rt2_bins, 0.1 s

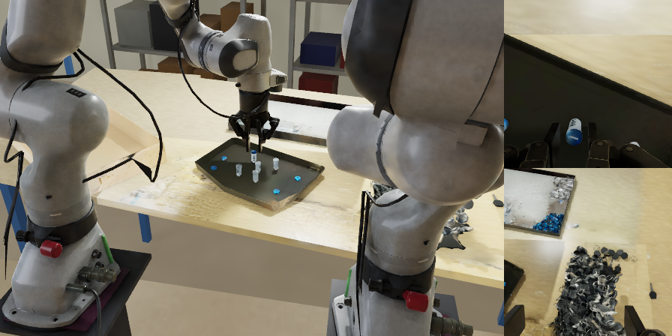R 355 -352 400, 49 -1 -87, 3 -100 3, 88. L 506 41 48, 0 -1 -100, 0 -100 1, 29. Camera -644 -195 684, 84 18 -51, 20 -98 0

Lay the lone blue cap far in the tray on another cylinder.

0 128 128 128 128 128 128 0 127 134 132 128 128 128 172
